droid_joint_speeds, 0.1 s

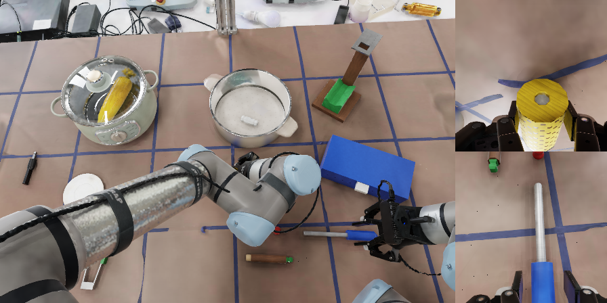R joints 46 -104 154 -120 -66 -134, 281 -311 31, 4 50 -87, 100 -8 0, 45. L joints -131 -122 -104 -50 124 77, 446 14 28, 29 49 -82, -87 49 -1, 46. Camera 174 -15 800, 41 3 -91, -2 -100 -5

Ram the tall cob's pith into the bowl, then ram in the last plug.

[0.00, 0.00, 0.00, 0.00, 0.00, 0.00, 0.95, 0.00, 0.00, 0.00, 0.00, 0.00, 0.00, 0.94]
